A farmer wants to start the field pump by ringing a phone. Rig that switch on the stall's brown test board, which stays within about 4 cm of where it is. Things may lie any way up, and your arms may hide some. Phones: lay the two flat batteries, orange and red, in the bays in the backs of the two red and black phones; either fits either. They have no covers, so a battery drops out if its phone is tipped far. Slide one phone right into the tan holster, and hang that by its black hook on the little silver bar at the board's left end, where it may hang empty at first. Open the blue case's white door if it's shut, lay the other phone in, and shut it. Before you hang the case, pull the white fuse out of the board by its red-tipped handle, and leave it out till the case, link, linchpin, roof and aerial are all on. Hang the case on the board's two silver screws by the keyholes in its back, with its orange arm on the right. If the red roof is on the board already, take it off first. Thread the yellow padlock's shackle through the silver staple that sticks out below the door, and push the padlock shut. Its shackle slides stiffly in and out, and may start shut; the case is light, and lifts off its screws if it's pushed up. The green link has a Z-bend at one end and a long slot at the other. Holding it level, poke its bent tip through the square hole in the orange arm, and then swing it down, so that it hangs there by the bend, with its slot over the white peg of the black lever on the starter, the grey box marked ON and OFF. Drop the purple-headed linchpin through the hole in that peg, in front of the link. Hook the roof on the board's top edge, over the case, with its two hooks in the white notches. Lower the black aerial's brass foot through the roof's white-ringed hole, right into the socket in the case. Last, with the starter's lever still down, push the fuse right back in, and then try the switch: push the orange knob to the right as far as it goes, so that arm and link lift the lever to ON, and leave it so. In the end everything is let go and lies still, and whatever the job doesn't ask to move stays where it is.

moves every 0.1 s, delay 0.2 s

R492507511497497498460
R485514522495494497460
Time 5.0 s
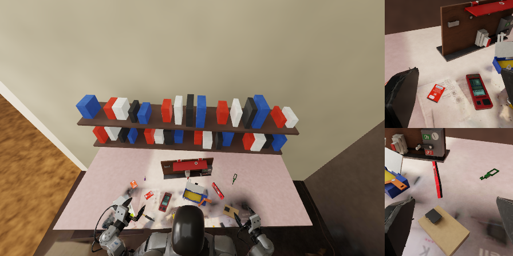C545 R576727311465528589593502536080e561734245 L439707314540524588591498459080e436728255

R481517528493492496468
R478519528492492495487e514497513
R478522526491493495495e514497514
R478522524491493495500
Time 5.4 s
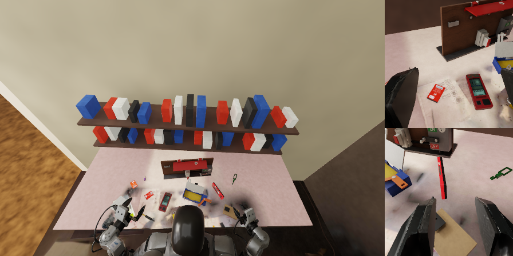C545 R571732320459536584590502544034e564734249 L439707314540524588591498459080e436728255

R485515517494496497500
R488511513495497497500
R489509512497497498500
R488507513497497497500
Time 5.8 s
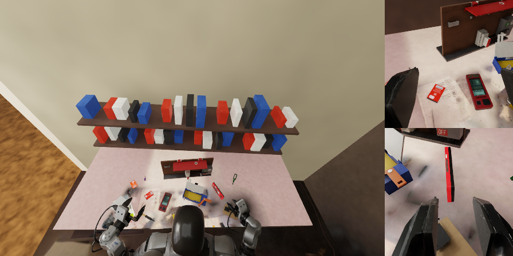C545 R565738326455544578587503549033e568734253 L439707314540524588591498459080e436728255

R491506511497498498500
R492504509498498498500
R494503508
R496502507499499498500
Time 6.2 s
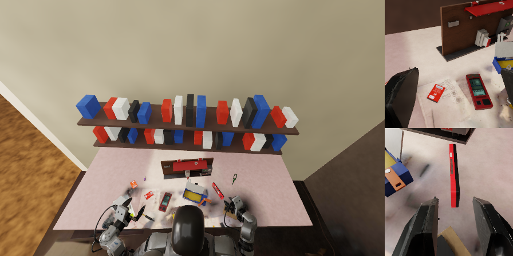C545 R561741330453548574585503552033e569734257 L439707314540524588591498459080e436728255

R497501506
R497501505
R497500506500499499500
R497500506
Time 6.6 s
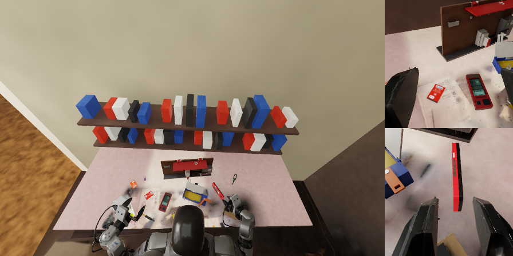C545 R559742332452550573585504553033e570734259 L439707314540524588591498459080e436728255

R498500505
R499499503
R500497503
R500497503
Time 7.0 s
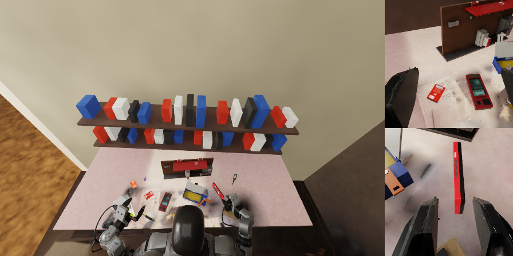C545 R558743333452551572584504554033e570734260 L439707314540524588591498459080e436728255

R500497503
R500497503
R500498502
hold
